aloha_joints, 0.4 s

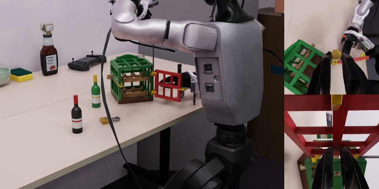R joints -46 -59 82 -5 -44 -11 -40, 236 -8 74, 33 95 0, -1 0 100, 10. L joints -96 57 -46 -5 -55 61 -62, 273 11 245, 1 -71 -70, -100 -1 0, 13. Camera -585 954 466, 66 -68 -32, -72 -69 0
[-1.669, 0.996, -0.807, -0.079, -0.962, 1.062, -1.087, 0.16, -0.805, -1.035, 1.439, -0.079, -0.774, -0.191, -0.703, 0.12]

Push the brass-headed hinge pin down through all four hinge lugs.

[-1.663, 0.999, -0.809, -0.089, -0.961, 1.062, -1.082, 0.00, -0.809, -1.038, 1.438, -0.077, -0.763, -0.189, -0.696, 0.00]
